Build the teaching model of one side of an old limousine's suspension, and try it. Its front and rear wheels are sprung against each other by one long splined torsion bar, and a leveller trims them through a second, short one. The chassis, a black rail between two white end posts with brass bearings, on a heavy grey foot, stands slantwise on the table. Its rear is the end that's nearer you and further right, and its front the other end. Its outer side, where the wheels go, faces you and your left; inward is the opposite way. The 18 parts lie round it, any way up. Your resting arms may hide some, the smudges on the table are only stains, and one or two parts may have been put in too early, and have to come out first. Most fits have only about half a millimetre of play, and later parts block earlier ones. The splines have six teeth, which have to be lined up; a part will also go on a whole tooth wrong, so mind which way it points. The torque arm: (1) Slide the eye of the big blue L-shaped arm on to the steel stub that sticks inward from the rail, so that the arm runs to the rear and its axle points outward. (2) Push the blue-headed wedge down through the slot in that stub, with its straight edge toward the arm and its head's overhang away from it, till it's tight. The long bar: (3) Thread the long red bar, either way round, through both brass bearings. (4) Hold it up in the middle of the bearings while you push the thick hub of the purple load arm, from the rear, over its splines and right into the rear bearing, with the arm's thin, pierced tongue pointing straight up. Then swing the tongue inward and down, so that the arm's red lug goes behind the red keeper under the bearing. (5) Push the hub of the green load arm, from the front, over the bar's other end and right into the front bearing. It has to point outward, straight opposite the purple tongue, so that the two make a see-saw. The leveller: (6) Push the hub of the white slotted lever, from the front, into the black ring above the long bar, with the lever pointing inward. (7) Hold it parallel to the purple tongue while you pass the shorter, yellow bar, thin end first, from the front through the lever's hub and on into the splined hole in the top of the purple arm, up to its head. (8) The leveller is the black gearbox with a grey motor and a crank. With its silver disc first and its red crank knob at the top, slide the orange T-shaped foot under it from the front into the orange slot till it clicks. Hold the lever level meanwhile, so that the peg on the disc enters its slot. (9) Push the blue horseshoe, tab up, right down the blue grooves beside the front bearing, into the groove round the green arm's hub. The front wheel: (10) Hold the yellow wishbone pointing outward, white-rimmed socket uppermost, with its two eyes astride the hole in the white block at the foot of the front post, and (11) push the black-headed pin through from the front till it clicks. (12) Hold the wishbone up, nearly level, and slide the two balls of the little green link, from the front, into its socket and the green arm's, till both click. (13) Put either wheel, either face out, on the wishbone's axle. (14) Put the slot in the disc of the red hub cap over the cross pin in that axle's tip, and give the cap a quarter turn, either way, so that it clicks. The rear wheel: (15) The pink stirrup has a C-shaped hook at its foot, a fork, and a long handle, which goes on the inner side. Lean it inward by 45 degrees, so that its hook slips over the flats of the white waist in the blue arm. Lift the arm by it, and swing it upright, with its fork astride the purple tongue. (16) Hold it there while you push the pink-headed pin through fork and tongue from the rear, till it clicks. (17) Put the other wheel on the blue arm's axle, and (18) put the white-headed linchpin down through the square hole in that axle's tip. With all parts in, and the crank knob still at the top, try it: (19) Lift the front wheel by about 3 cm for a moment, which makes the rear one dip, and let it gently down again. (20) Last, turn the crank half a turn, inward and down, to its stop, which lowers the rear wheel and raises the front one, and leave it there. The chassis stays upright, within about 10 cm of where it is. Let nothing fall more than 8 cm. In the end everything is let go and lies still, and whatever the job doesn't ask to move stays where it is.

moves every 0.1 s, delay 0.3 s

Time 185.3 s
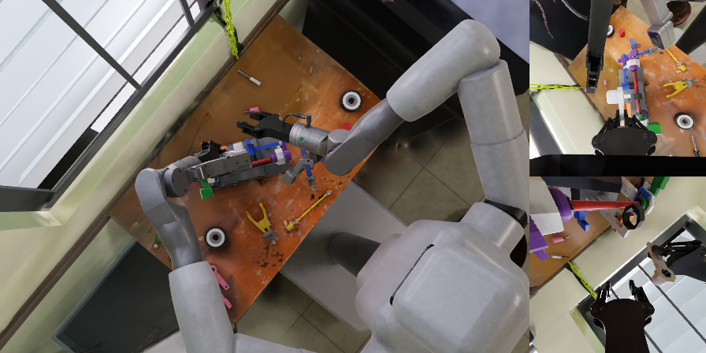C587 R490776302420549536440441446044e588687310 L477779281537587531515528405008e481702186

Re507511507 L499501503503515511494e506487507
Re509513509 L497502501502515512494
L498501502503515512494
L499501503503515511494
L500501502503515511494
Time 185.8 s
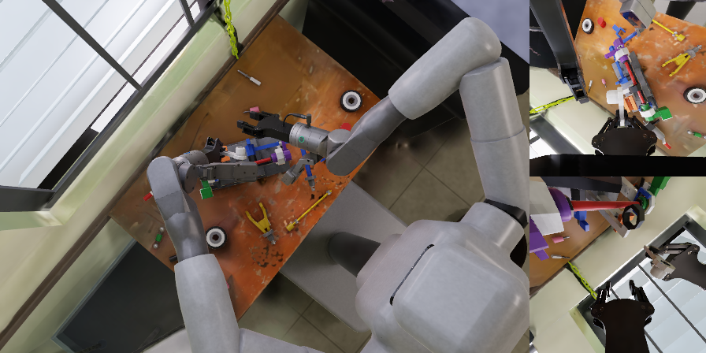C587 R490776302420549536440441446044e591690312 L476780282527592527483532407008e483698189

Re507511506 L499502502503515511494
Re508513507 L500501502503515510494
L499501502503515511494
L500501502503515511494
L500501501503515510494
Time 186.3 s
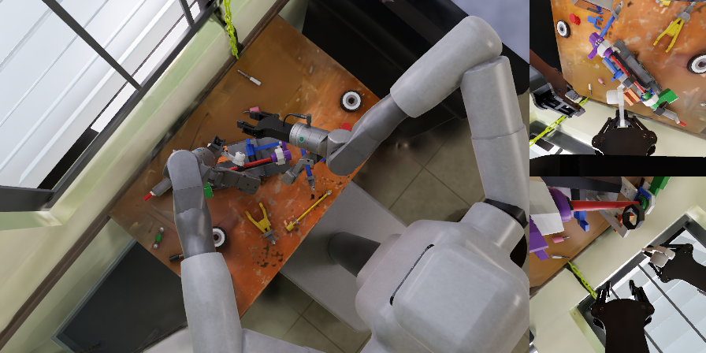C587 R490776302420549536440441446044e593693314 L475781283515595527452531418008e484695190

Re506510504 L499501501502515510494
Re507512505 L499501502502515511494
L500501503503515511494e497502494
L501501502503515510494e496504492
L502502500503515509494
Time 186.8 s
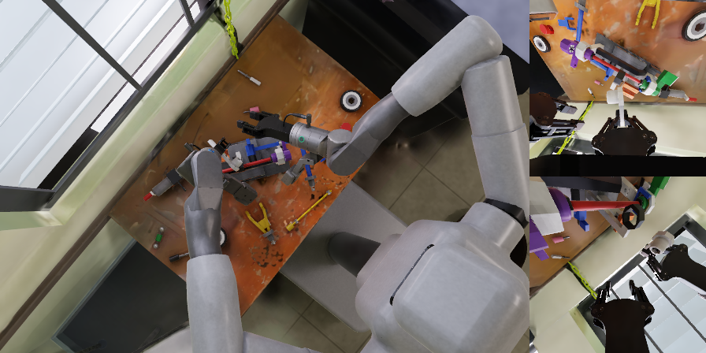C587 R490776302420549536440441447044e595696315 L474782284502596529425521437008e484693188

L503502498503515509494
Re505509503 L503500494503514510494
Re506510504 L503498492503515510493
L502508496502512507493
L499516501501507505493
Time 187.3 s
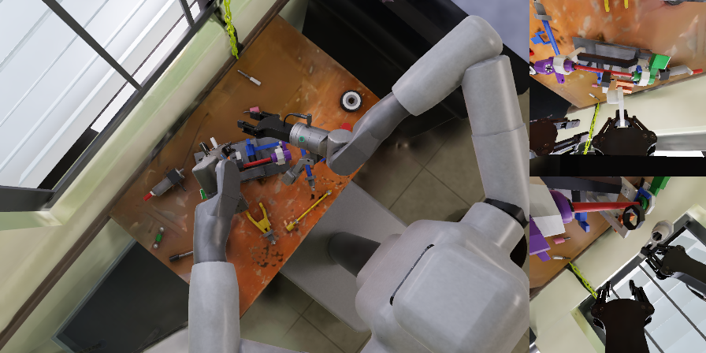C587 R490776301420548535440441446044e596698316 L474783283492593535408507461008e483694185

L500520502500505503493
L502515501500503502493
L501511502
Re504507502 L502510503
Re505508503 L502509503
